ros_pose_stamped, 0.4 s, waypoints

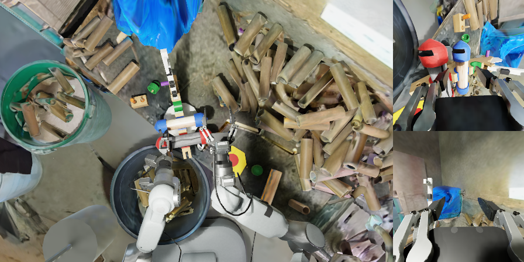R 659 -75 457, 99 5 12, 5 -100 0, 79. L 586 111 202, 75 -4 -66, 66 12 74, 61. Camera 518 -3 1321, 8 0 -100, -2 -100 0
right_pose: {position: {x: 0.6595, y: -0.0748, z: 0.4571}, orientation: {x: -0.665, y: -0.016, z: -0.747, w: 0.020}}
right_gripper: {position: 0.0789}
left_pose: {position: {x: 0.5864, y: 0.1108, z: 0.2015}, orientation: {x: 0.611, y: 0.676, z: 0.260, w: 0.320}}
left_gripper: {position: 0.0613}

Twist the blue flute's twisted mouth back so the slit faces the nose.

right_pose: {position: {x: 0.6779, y: -0.0117, z: 0.3599}, orientation: {x: -0.729, y: -0.031, z: -0.657, w: 0.189}}
right_gripper: {position: 0.0795}
left_pose: {position: {x: 0.5966, y: 0.1013, z: 0.1918}, orientation: {x: 0.611, y: 0.677, z: 0.258, w: 0.317}}
left_gripper: {position: 0.0616}
